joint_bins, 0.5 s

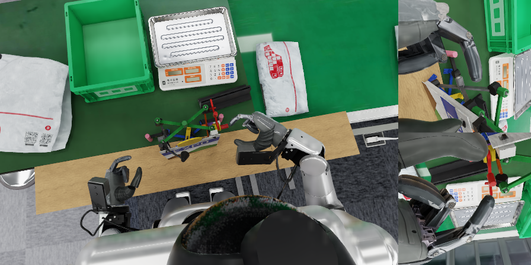R joints -7 -14 11 -136 21 53 17, 295 -111 325, 1 67 -74, 98 14 14, 40, tips 70 131 113, 69 151 133, 26 100 80, 23 99 84, 8 124 87. L joints 34 9 -19 -128 5 17 -3, 247 194 285, 63 -78 0, -75 -61 26, 40, tips 42 -127 120, 24 -143 148, -11 -109 87, -17 -111 85, -26 -133 88. Camera 155 10 1008, 22 -3 -98, -13 -99 0

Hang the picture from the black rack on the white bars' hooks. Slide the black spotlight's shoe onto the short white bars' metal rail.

128 127 125 128 126 128 127 110 128 128 128 128 128 128 128 128 128 128 128 128 128 128 128 128 127 129 128 128 127 128 106 128 128 128 128 128 128 128 128 128 128 128 128 128 128 128
